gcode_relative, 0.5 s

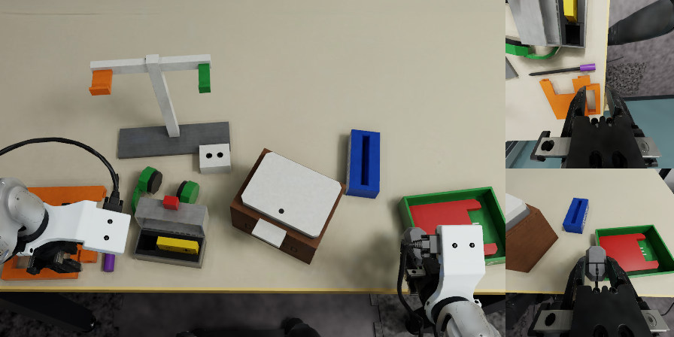R 266 -255 61, 85 0 -52, 1 -100 0, 34. L 253 233 80, -3 -15 -99, -100 0 3, 33. Camera 78 -9 677, 46 -1 -89, -1 -100 0

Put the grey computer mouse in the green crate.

T1 G91 G1 X24.5 Y-61.2 Z-4.4 A0.2 B0.8 C5.3 S0.0
T2 G91 G1 X-8.2 Y60.0 Z-18.9 A0.8 B-0.5 C1.3 S34.2
